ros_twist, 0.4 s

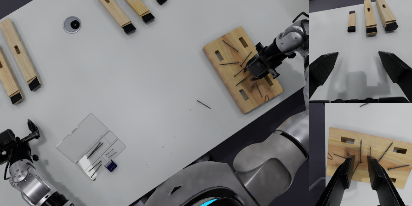R 157 -350 61, -2 37 -93, 100 4 -1, 25. L 415 278 32, 84 -1 -53, -8 -99 -10, 85. Camera 142 -9 773, 14 -10 -98, -58 -81 0

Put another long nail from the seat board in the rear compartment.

right_twist: {linear: {x: -0.006, y: 0.024, z: -0.034}, angular: {x: 0.01, y: 0.03, z: 0.00}}
right_gripper: {position: 0.020}
left_twist: {linear: {x: 0.000, y: 0.000, z: 0.000}, angular: {x: 0.00, y: 0.00, z: 0.00}}
left_gripper: {position: 0.085}
